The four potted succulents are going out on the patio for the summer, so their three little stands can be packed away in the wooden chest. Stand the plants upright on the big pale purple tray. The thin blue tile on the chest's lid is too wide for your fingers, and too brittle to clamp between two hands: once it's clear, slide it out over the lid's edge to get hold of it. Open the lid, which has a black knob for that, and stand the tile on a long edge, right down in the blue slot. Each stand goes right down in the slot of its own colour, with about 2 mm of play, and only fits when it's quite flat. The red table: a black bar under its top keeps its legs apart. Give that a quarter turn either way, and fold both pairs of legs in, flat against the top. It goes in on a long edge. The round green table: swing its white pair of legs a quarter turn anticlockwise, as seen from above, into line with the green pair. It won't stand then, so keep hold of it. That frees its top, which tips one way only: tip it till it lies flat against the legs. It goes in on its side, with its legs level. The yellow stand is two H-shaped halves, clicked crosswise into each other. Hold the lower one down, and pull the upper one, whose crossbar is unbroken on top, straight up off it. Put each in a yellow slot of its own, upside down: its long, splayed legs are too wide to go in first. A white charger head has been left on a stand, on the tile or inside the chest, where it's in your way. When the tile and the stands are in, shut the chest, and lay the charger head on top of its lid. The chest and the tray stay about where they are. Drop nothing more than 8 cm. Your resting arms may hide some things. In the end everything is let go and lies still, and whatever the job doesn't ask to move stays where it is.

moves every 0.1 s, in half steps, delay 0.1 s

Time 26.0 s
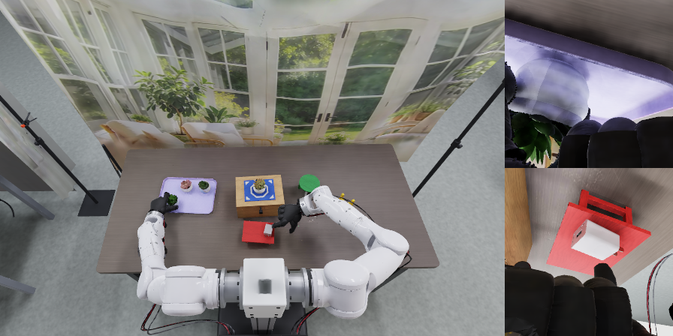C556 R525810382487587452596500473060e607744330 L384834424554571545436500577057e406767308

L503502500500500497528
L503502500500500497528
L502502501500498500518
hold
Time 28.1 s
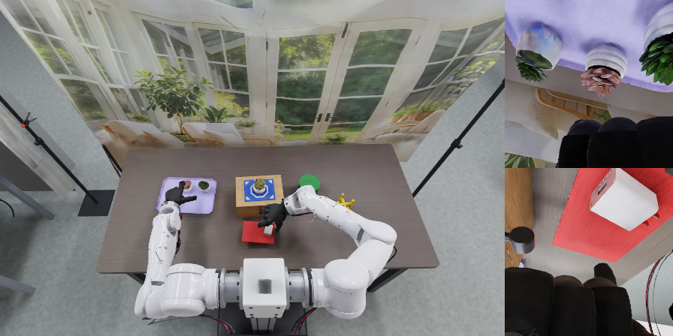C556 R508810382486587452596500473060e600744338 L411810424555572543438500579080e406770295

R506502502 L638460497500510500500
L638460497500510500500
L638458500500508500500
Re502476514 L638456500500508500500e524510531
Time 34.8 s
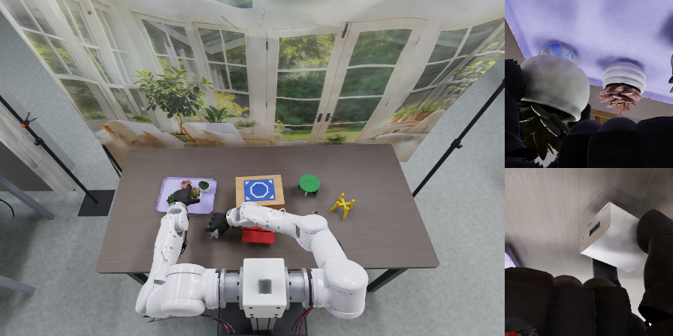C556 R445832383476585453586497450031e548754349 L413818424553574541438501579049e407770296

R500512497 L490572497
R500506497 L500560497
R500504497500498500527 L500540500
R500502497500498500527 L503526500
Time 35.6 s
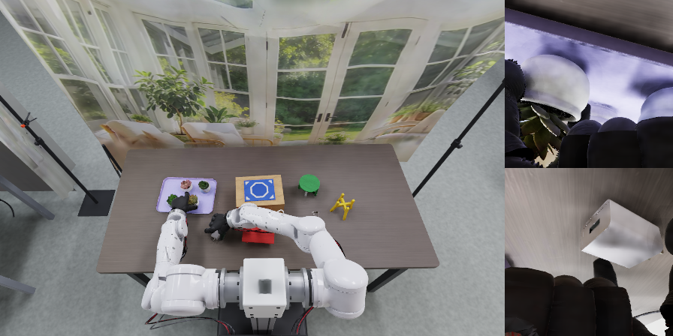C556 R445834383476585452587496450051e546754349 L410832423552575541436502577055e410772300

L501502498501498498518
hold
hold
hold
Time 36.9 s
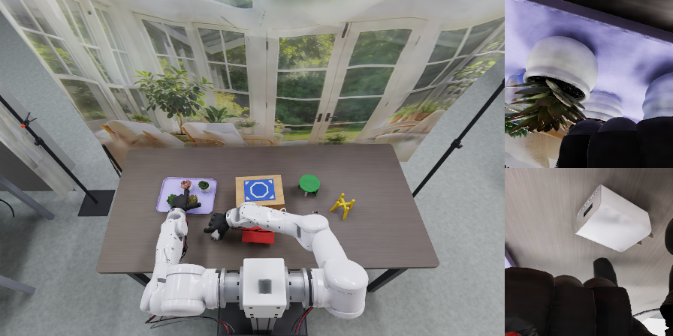C556 R446828382477585452587495450052e550752350 L410826423553574542436502577077e409771298

R534382538507502500500 L499416502
R542378544508504499500 L500412500
R553386556510504497495 L499424502
R561394565512504497495 L499442502
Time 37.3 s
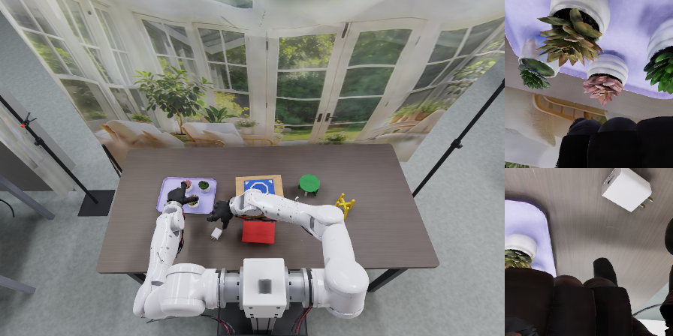C556 R453807388478587455586495449051e562745355 L410811423553574542436502577077e405769295

R580426576514504495494e559468505 L498470499
R591450585514506495500e554476498 L498490499
R599476591514508495500
R601486592515508494500
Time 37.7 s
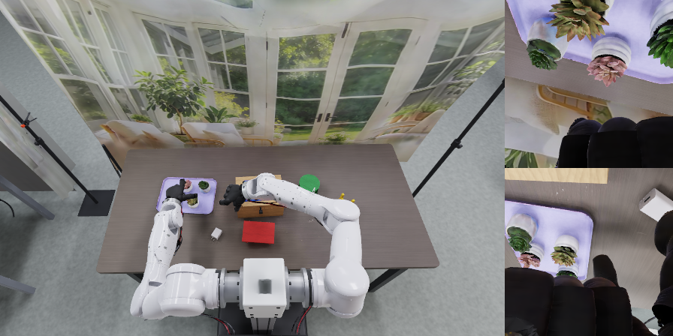C556 R469794403480591463584497446045e573738357 L410805423553574542436502577077e403768294

R602494593513508493500
R602496593512508494500
R593496586512508494496
R586496578512508494500
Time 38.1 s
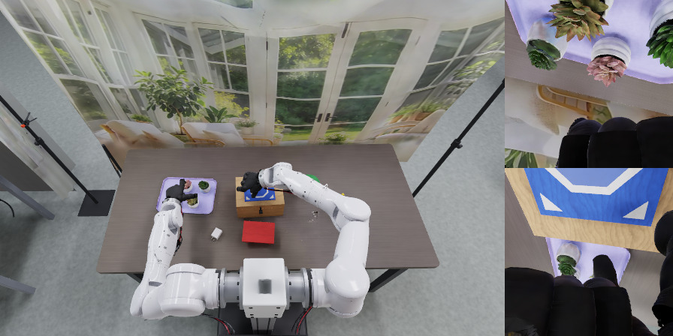C556 R488793420483595473582498443044e580734356 L410805423553574542436502577077e403768294

R563494559508506496500
R552496544507504498500
R527496523
R513498510
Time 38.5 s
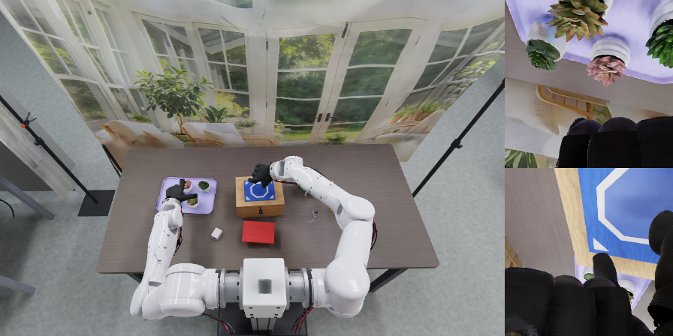C556 R500793430484597479580500440040e582732356 L410805423553574542436502577077e403768294

hold
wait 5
R500524500 L537500485495488481495
R503548500 L572500472489476462495
R504558495 L605496462488472446490
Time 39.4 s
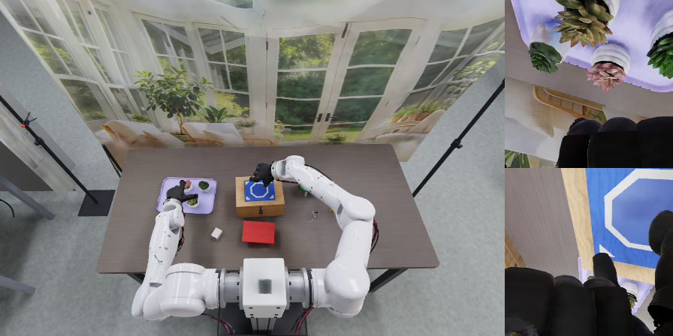C556 R501795432484597480580501440040e582732356 L414806421556571543432510572076e406769293

R501550496 L610494458486466442493
R497534498 L614496456486464439490
R497526498 L620494455487464437493
R492514484 L617496456486464436489
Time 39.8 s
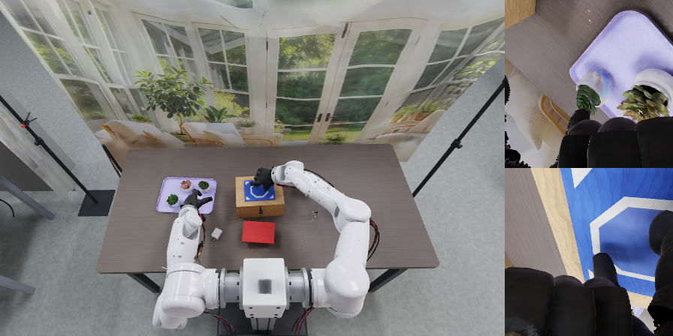C556 R501803431484597480580501440040e580735355 L436806413569549553428546551061e423777287

R487510467 L617494456486462436493
R482510454 L614496456486462439490
R480510450 L615496455485462438494
R482510451 L614498453485462438490
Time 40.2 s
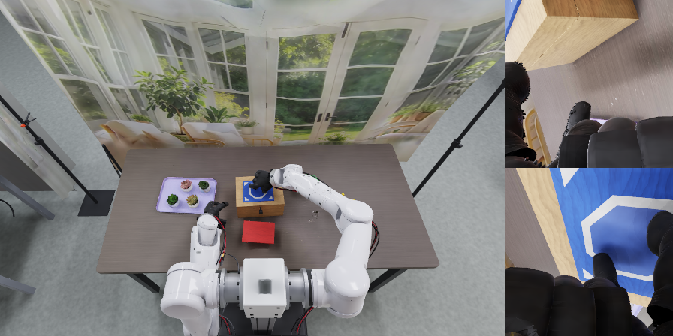C556 R499803427484597481579501439040e582736354 L459806403569525568446579527046e450780280

R482510451 L616496453485462438493
R482510451 L607500456485466441491
R482510451 L596500460486470446495
R500500500500500500500 L500500500500500500500
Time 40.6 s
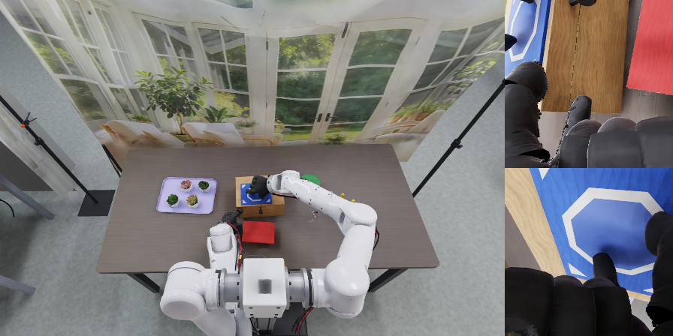C556 R496803420484597481579501439039e585737352 L476806395559508581474596509032e474773273

R500500500 L500500500500500500500
L507490508499490492500
R496502492 L504494505499496494500
L499492512500496493500
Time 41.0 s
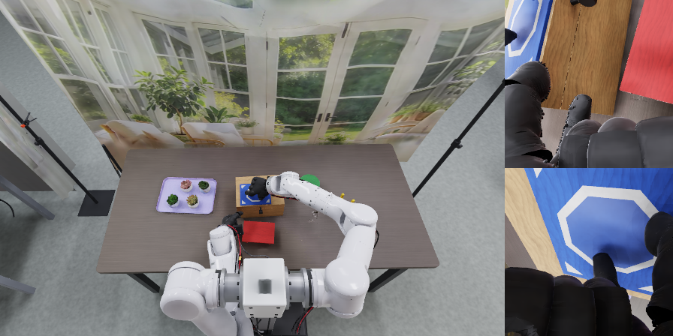C556 R495803419484597481580501439039e586737352 L476807394557507582476597508030e475772271

L496492509e492506507
L499490512501496496500e498504509
L497496508
hold
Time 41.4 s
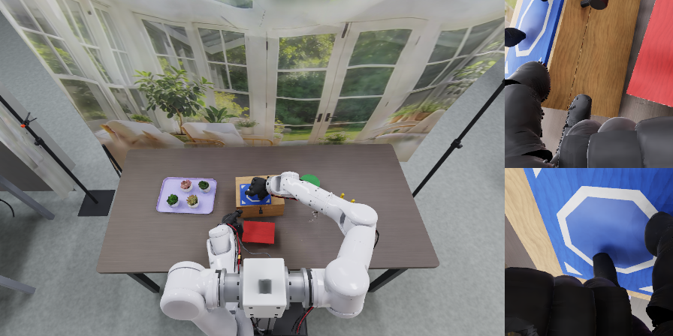C556 R495803419484597481579501439039e586737352 L475806395556506583478597508030e475772272

hold
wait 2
Le472512497
Le444520495
Le431524495
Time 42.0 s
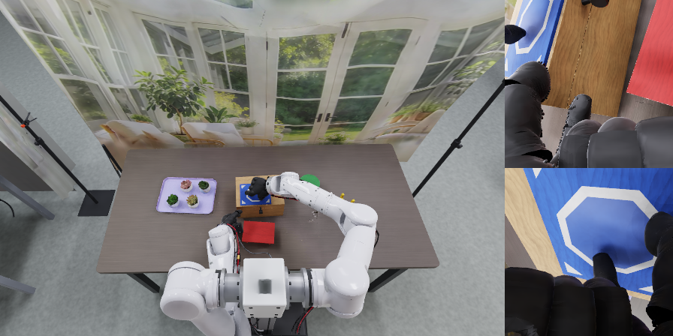C556 R495803419484597481579501439039e586737352 L475806396555506583479597507030e472774272

Le426522499
Le417520500
L500504497e409518504
L498506496e404516507
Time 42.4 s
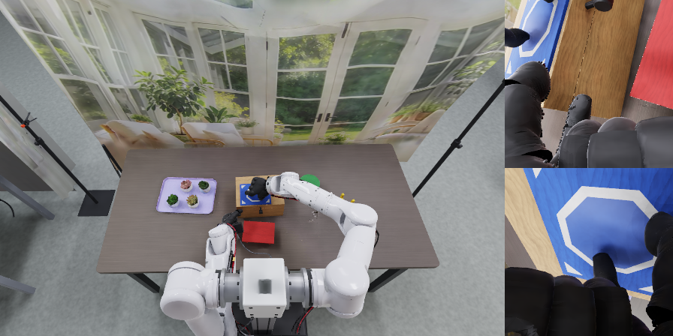C556 R495803419484597481579501439039e586737352 L475805396555504583479597509030e460777271

L499508494e399512511
L498508493e392510516
L498508493e383506521
L498508493e381502527
